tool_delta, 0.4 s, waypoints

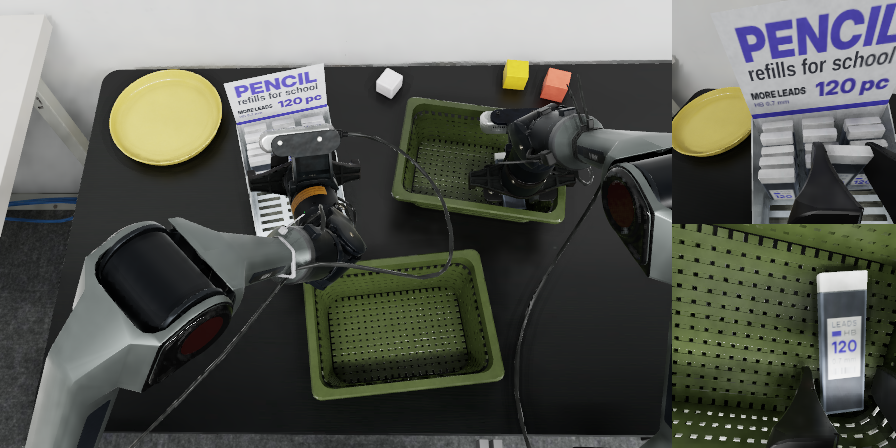R 235 830 427, 7 98 17, 100 -6 -3, 47. L -81 717 449, -22 41 88, 97 14 18, 31. Camera 847, -3 91 42, 100 4 0

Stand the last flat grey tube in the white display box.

R500500500500500500497 L499499500500500500489
